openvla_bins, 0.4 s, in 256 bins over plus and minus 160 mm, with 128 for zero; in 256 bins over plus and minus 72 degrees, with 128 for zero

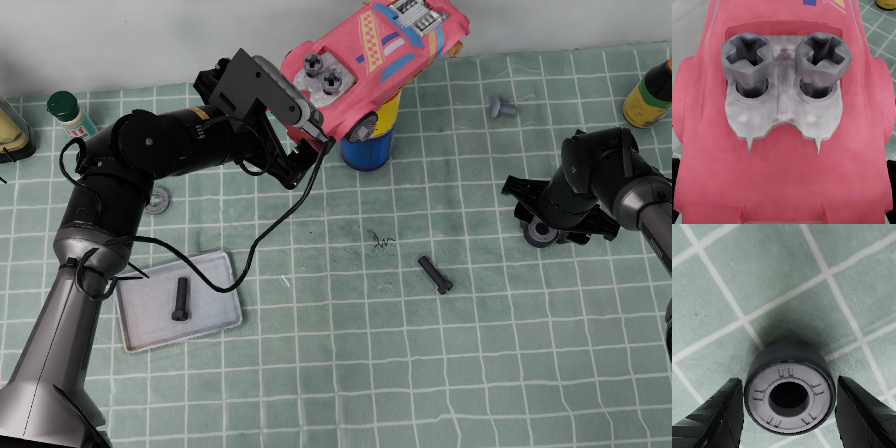R 274 2 972, 0 32 95, 90 41 -14, 43. L -46 -116 784, 58 -27 77, 66 71 -24, 93. Camera 953, 0 -32 -95

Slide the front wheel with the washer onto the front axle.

118 101 103 154 123 117 83 128 128 128 128 128 128 210
